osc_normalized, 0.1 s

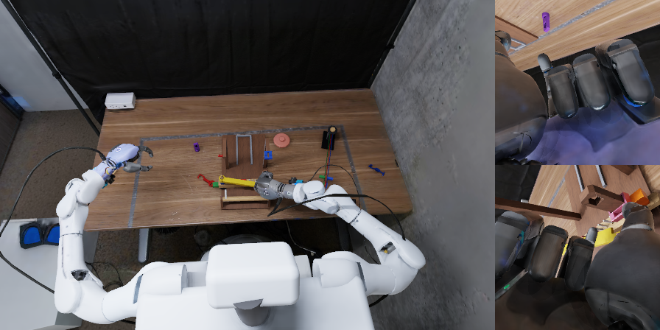R 460 -92 124, 86 -2 -51, -4 -100 -3, 43, tips -65 -140 237, -61 -191 237, -27 -148 136, -6 -149 133, 15 -156 127. L 512 377 232, 15 -44 -89, 99 2 15, 37, tips -56 149 230, -55 195 230, -23 156 128, -5 159 123, 14 165 116. Camera -113 17 1304, 48 -2 -87, -4 -100 0

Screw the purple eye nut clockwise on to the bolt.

[-0.026, -0.007, 0.029, 0.036, 0.051, -0.048, 0.03, 0.000, 0.000, 0.000, 0.000, 0.000, 0.000, 0.000, 0.000, 0.000, 0.000, 0.000, 0.000, 0.000, 0.000, 0.000, 0.071, -0.030, -0.051, -0.020, 0.040, 0.048, 0.17, 0.000, 0.000, 0.000, 0.000, 0.000, 0.000, 0.000, 0.000, 0.000, 0.000, 0.000, 0.000, 0.000, 0.000, 0.000]
